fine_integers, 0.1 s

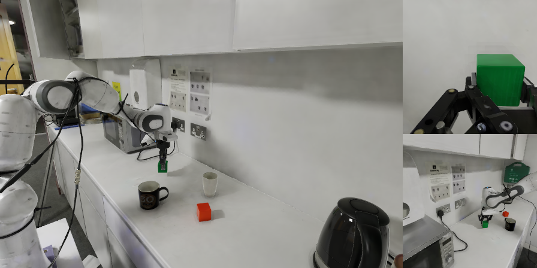R 622 100 66, 1 2 -100, 61 79 2, 50. Camera 87 -786 577, 64 70 -30, 74 -67 3
62206,10035,6643,10197,29683,331,5007

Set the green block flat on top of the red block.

62682,9688,7434,10230,29671,26,1034
